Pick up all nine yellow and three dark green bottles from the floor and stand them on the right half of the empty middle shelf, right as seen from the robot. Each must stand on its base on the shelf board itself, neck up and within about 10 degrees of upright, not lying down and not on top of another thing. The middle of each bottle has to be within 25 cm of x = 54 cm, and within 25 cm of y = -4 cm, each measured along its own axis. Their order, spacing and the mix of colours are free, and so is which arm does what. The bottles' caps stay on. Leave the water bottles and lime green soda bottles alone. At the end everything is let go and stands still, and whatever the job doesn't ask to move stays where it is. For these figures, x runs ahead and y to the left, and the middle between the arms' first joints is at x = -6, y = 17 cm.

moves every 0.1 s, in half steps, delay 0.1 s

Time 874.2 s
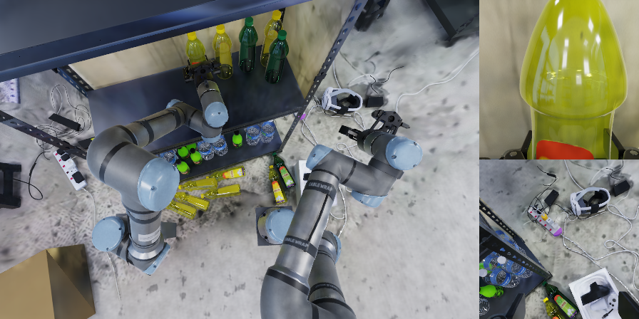C575 R607712327507587549591514462087 L461712409471526592595500530068

L500506502500500498513
L500506502500500500513
L498504500500500500513
L498506500
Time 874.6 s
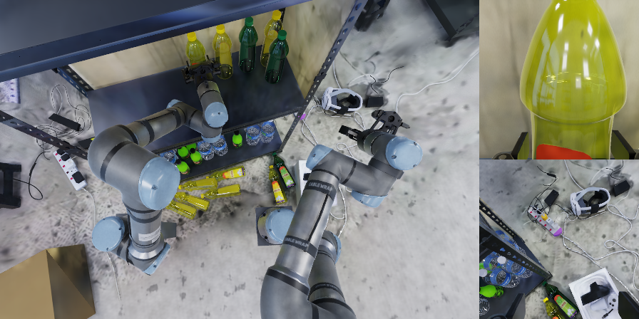C575 R607712327507587549591514462087 L461712410471526592595499530080

L498506500
L500506500
L500504500
hold
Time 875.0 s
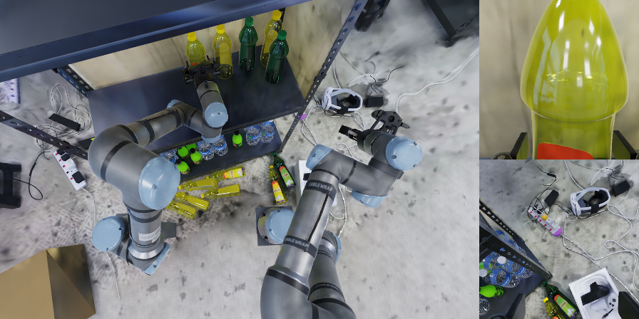C575 R607712327507587549591514462087 L461713410471526592595499530080

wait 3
L508500477
L514500456
L526496419
L537488389
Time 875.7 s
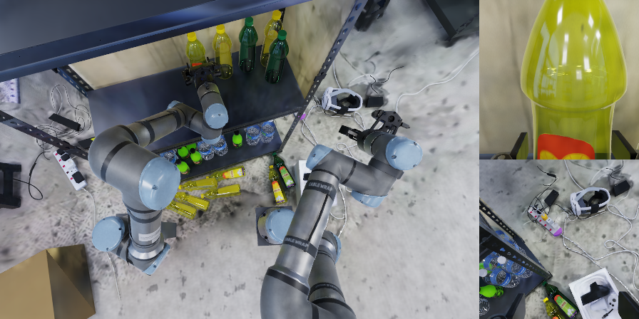C575 R607712327507587549591514462087 L462714408471527592595500530080

L553494359497502495500
L566502337491504492500
L581520323484506489500
L590536317478508486500
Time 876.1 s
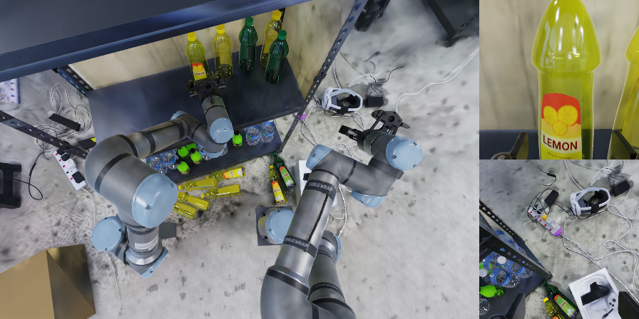C575 R607712327507587549591514462087 L468714393472528592596499530080

L596552316474510485500
L602566317470510483500
L605580323469512482500
L607592328467512480500
